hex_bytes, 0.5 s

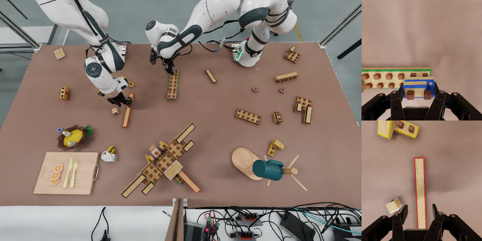R -378 859 417, 0 100 0, 100 0 -7, 60. L -75 883 718, 26 97 -1, 7 -1 100, 64. Camera 939, -2 94 34, 100 2 0

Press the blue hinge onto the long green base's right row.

8008008008008008005668017F9806800800800BC2
